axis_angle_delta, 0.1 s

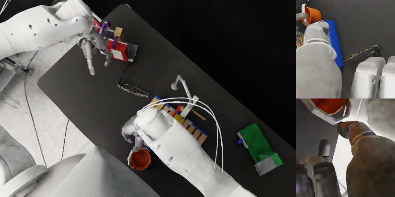R 225 72 122, -41 -42 -81, -19 -83 52, 25, tips -41 -82 195, -38 -112 194, -19 -80 96, 0 -82 92, 20 -87 81. L 342 372 201, -66 -34 -67, 65 19 -74, 85, tips -55 54 200, -56 153 198, -17 78 100, 1 80 93, 21 83 84. Camera 261 25 998, 15 14 -98, 68 -73 0

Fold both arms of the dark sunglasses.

right position: 0.0 0.0 0.0; rotation: 0.51 -0.51 0.69 0.1; gripper: 2.8; thumb: 0.0 0.0 0.0; index: 0.0 0.1 0.0
left position: 0.0 -0.6 -1.0; rotation: 0.03 -0.80 0.60 2.6; gripper: 8.7; thumb: 0.0 0.1 0.0; ring: 0.0 0.0 0.0
